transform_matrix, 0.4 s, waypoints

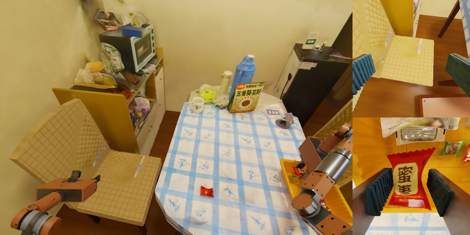R 469 -579 81, 0 1 -100, -98 17 0, 42. L 409 380 127, 73 -1 -68, -1 -100 0, 88. Base. Camera 60 2 791, 74 0 -67, 0 -100 0
right matrix: -0.173 -0.985 0.001 0.469 -0.985 0.173 0.008 -0.579 -0.008 0.001 -1.000 0.081; gripper: 0.042
left matrix: 0.684 -0.009 0.729 0.409 -0.003 -1.000 -0.010 0.380 0.729 0.005 -0.684 0.127; gripper: 0.088
base: 0.000 0.000 0.000

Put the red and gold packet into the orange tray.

right matrix: -0.173 -0.985 0.001 0.469 -0.985 0.173 0.008 -0.579 -0.008 0.001 -1.000 0.056; gripper: 0.039
left matrix: 0.685 -0.008 0.728 0.409 -0.002 -1.000 -0.009 0.380 0.728 0.005 -0.685 0.127
base: 0.000 0.000 0.001
